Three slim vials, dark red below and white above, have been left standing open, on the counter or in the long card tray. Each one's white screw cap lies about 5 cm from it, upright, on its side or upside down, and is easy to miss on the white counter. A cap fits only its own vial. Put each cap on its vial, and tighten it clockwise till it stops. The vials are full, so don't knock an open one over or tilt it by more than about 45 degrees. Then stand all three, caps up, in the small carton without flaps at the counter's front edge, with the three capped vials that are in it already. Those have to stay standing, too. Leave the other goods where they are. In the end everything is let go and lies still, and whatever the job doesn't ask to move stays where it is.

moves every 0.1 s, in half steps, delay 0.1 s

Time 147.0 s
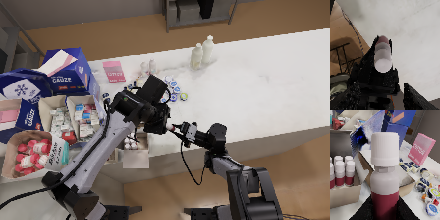C564 R505682321410513542538474589021 L502662316540591513520477595045

L491504505501498506500
L495496503
L498494502
L500494502
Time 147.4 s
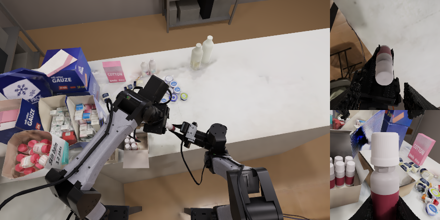C564 R505682321410513542538474589021 L501664317536592513520479596045

L500494500
L500494500
hold
hold
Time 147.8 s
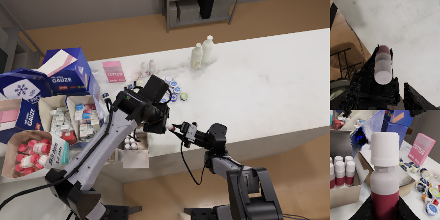C564 R505682321410513542538474589021 L501664317536592513520479596045

L505516507497498495500
L510534514495498493500
L511536510495500493500
L512536504495500495500
L511524506497500495500
L513518506497500493500
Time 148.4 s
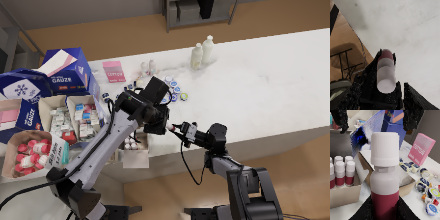C564 R505682321410513542538474589021 L501667317535593512520480596045

L511516506497500493500
L511516506497500495500
L512516504497500495500
L512516504497500495492
L510516504495500495492
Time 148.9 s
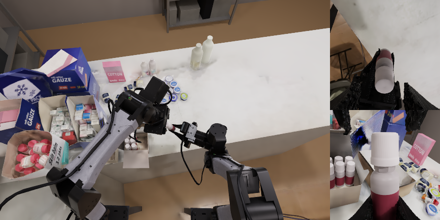C564 R505682321410513542538474589021 L501667317536592513519479596043

L508514501497500495494
L504508501
hold
L500496502
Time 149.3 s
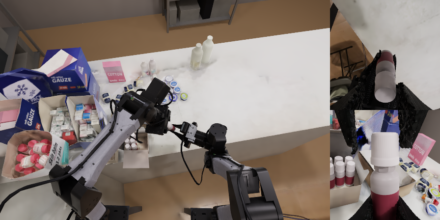C564 R505682321410513542538474589021 L502669317538592511519481596036

L498496502
L498496500500500500492
L498496500500500500492
L498496500
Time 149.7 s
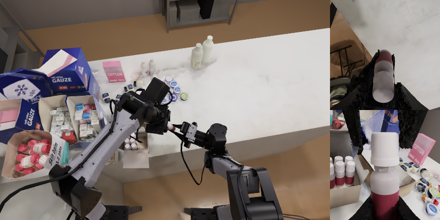C564 R505682321410513542538474589021 L502669318538592511519481596032

L498496498
L498496498
L498496498
L498496498500500500492
L498496498500500500492
L498496498500500500484
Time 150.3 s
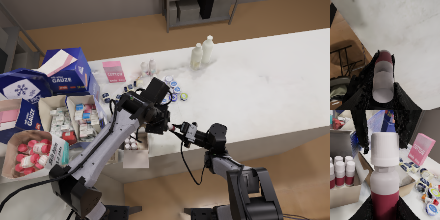C564 R505682321410513542538474589021 L502669318538592511519481596024

L500496498500502500486
L500496498500502500487
L500496500500500500492
L502496500502500500492
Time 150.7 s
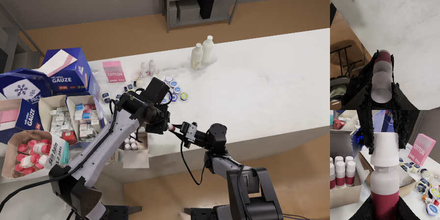C564 R504682320410512542538474589021 L502669318538592511519481596021

L502496500502500500492
L500496500
L500496500
L500496500
L500496500
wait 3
L502502502
L504510503
L506512503514532504490
L504516503527564508490
L504518503539590512490
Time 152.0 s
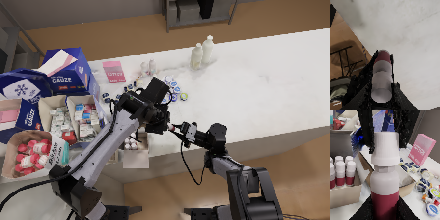C564 R504682321410512542538474589021 L502669318538592511524478595021

L504522503544604515490
L506524503546612515490
L508528503548616516490
L507530505550618516490
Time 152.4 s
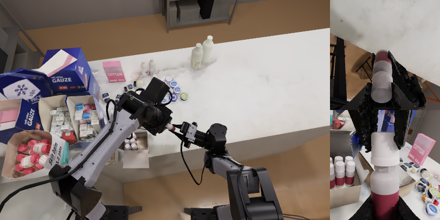C564 R505682321410513542538474589021 L502669318538592511564465568021

L509532505550620516490
L509530505550620516490
L509530505550622516490
L511532506550622516490
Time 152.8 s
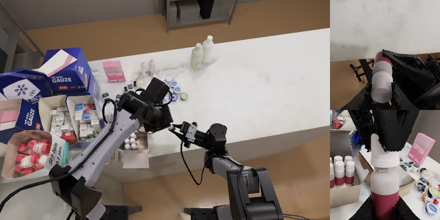C564 R505682321410513542538474589021 L502670318538592511590460516021

L511532506550622516490
L513534506550622516490
L513536506550622516490
L515538506550622516490
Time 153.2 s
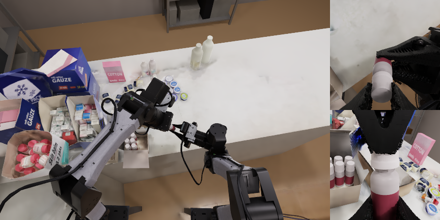C564 R505682321410513543539474589021 L502670318538592511586470458021

L500500500500500500490
R497502491496494501490 L500500500500500500490
R495502491496494501490 L500502500496492499490
R497502493
